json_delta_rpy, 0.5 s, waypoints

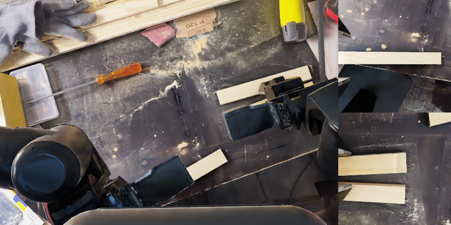R 340 -196 19, 23 8 -97, 92 29 25, 42. L 144 73 97, 7 -13 -99, -87 -49 0, 60. Camera 152 7 854, 20 0 -98, -1 -100 0

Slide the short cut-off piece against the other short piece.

{"right": {"position": {"x": 15.5, "y": 3.9, "z": 0.4}, "rotation": {"roll": 0.1, "pitch": -0.3, "yaw": -1.0}}, "left": {"position": {"x": 0.1, "y": 0.0, "z": 0.0}, "rotation": {"roll": 0.0, "pitch": -0.1, "yaw": 0.0}}}
